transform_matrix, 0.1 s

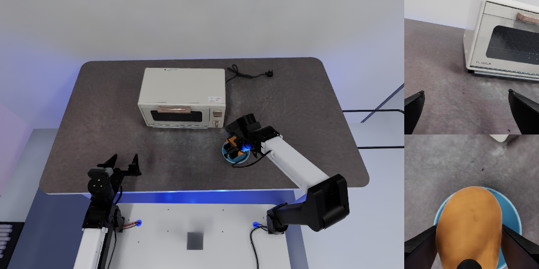R 289 -159 109, 35 25 -90, 59 -81 0, 58. L 234 275 119, 97 -15 -21, -10 -97 21, 88. Camera -128 -34 917, 50 1 -86, 1 -100 -1
right matrix: 0.730 0.589 0.347 0.289 0.534 -0.808 0.248 -0.159 0.426 0.004 -0.905 0.109; gripper: 0.058
left matrix: 0.236 -0.102 0.966 0.234 0.181 -0.972 -0.147 0.275 0.955 0.210 -0.211 0.119; gripper: 0.088

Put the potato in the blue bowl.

right matrix: 0.727 0.591 0.351 0.288 0.531 -0.807 0.259 -0.166 0.436 -0.002 -0.900 0.114; gripper: 0.017
